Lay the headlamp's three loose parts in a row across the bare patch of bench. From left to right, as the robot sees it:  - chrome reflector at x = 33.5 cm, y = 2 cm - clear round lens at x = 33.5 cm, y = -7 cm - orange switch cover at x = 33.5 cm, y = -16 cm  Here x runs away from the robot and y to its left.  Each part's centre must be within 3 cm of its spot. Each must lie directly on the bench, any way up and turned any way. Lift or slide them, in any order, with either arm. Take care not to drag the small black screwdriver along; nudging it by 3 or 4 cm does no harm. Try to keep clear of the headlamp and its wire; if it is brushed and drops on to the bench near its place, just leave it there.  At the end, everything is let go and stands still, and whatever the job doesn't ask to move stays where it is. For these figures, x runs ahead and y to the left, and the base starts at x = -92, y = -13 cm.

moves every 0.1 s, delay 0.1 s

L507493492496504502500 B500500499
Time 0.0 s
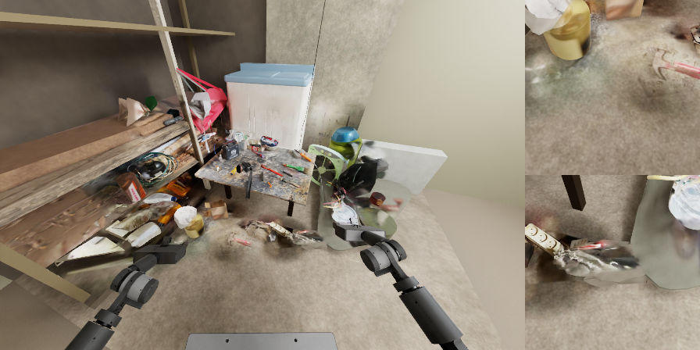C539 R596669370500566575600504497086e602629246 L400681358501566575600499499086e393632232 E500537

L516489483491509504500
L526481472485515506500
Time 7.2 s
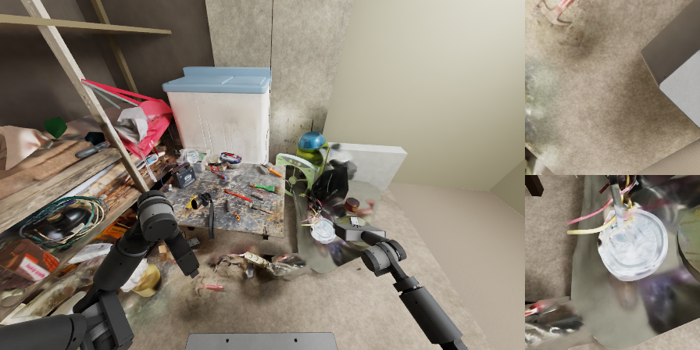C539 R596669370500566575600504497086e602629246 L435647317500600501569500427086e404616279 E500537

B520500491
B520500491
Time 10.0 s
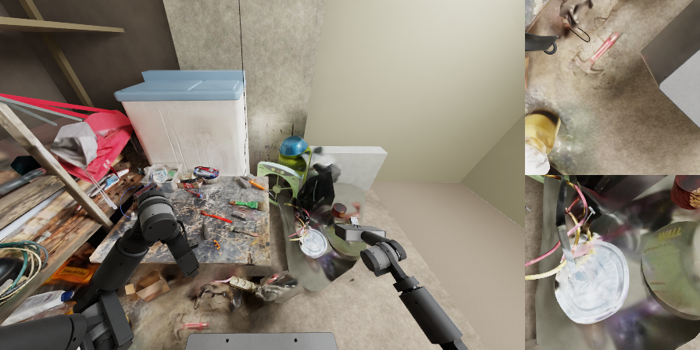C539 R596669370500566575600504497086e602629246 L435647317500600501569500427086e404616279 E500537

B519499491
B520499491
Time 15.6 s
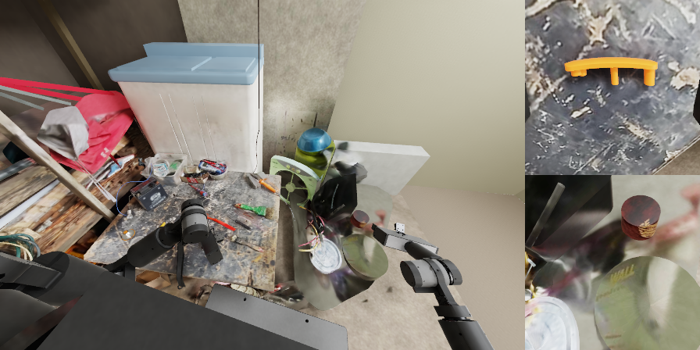C545 R630666337520566572595504469086e602627216 L450673317500600499553500415070e400626284 E516544

L499509500501499500500
L499518500
L499518499
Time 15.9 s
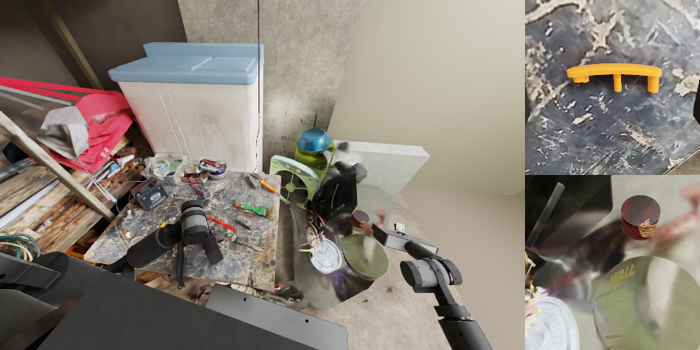C545 R630666337520566572595504469086e602627216 L450675318500600501554500416070e399626283 E516544

L499515500
L499510500
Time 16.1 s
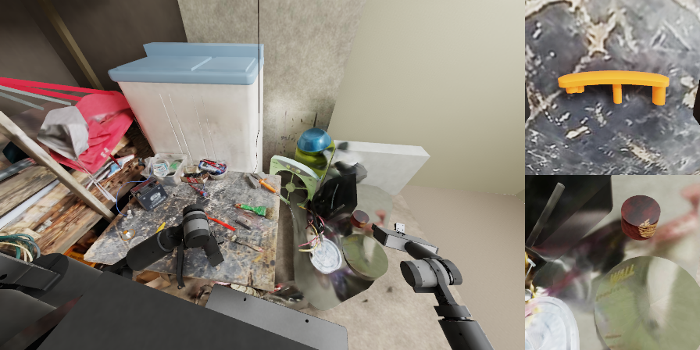C545 R630666337520566572595504469086e602627216 L450679318500600501554500416070e398626282 E516544

L500507500
L500504500
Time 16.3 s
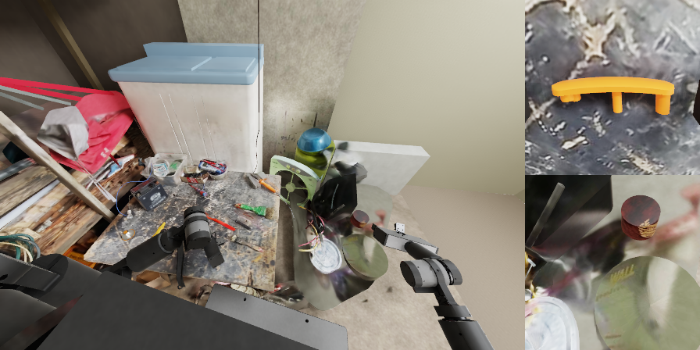C545 R630666337520566572595504469086e602627216 L450681317500600501554500416070e397626281 E516544

hold
L500500500500500500471
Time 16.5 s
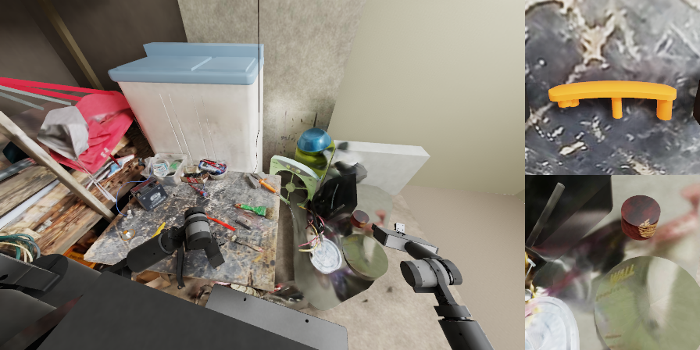C545 R630666337520566572595504469086e602627216 L450682317500600501554500416070e397626281 E516544

L500500500500500500471
L500500500500500500490
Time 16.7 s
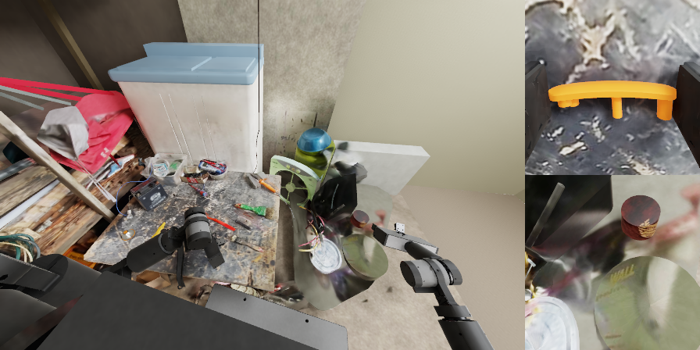C545 R630666337520566572595504469086e602627216 L450682317500600501554500416050e397626281 E516544

L500500500500500500493
L500500500500500500493
